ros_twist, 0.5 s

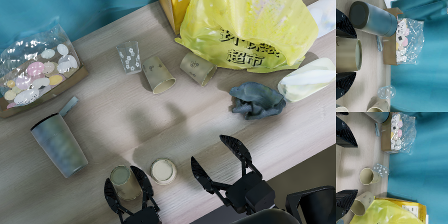R 204 -111 184, 91 16 -38, 17 -99 -1, 76. L 249 102 66, 97 0 -24, 0 -100 1, 60. Camera 187 1 1099, 15 -8 -99, -47 -88 0

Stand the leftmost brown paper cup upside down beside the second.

right_twist: {linear: {x: 0.119, y: 0.002, z: -0.037}, angular: {x: -0.06, y: 0.50, z: -0.07}}
right_gripper: {position: 0.077}
left_twist: {linear: {x: -0.057, y: 0.000, z: -0.025}, angular: {x: 0.00, y: 0.00, z: 0.00}}
left_gripper: {position: 0.056}
